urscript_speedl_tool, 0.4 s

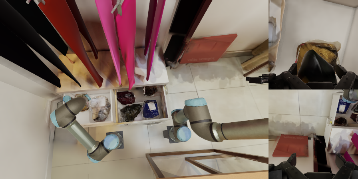R 660 661 294, -4 88 48, -99 2 -14, 88. L -669 1576 329, 0 100 0, -95 0 -30, 87. Camera 1764, 0 95 32, 100 0 0

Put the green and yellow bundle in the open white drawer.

speedl(in_tool([0.000, 0.000, 0.000, 0.00, 0.00, 0.00]), a=5) # right
rq_move(0) # right
speedl(in_tool([0.002, 0.000, 0.007, 0.00, 0.00, 0.00]), a=5) # left
rq_move(0) # left
